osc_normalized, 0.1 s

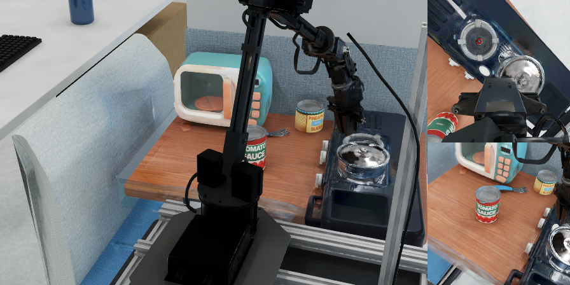R 323 -142 119, 8 -24 -97, -67 -74 12, 5. Camera -763 -232 673, 83 28 -49, 32 -95 0

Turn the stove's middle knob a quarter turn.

[0.052, 0.071, -0.008, -0.097, -0.056, -0.198, 0.80]
